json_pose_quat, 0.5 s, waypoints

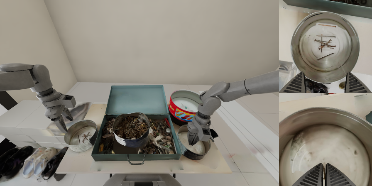R 381 -315 24, -12 2 -99, 17 98 0, 5. L 419 445 162, 0 0 -100, -99 -17 0, 77. Base. Camera 45 24 682, 80 0 -60, 0 -100 0
{"right": {"position": [0.381, -0.315, 0.024], "rotation": [0.062, -0.087, -0.994, -0.004], "gripper": 0.005}, "left": {"position": [0.419, 0.445, 0.162], "rotation": [0.001, 0.764, -0.645, -0.002], "gripper": 0.077}, "base": [0.000, 0.000, 0.000]}

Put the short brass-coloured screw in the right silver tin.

{"right": {"position": [0.383, -0.316, 0.023], "rotation": [0.060, -0.088, -0.994, -0.004], "gripper": 0.044}, "left": {"gripper": 0.078}}
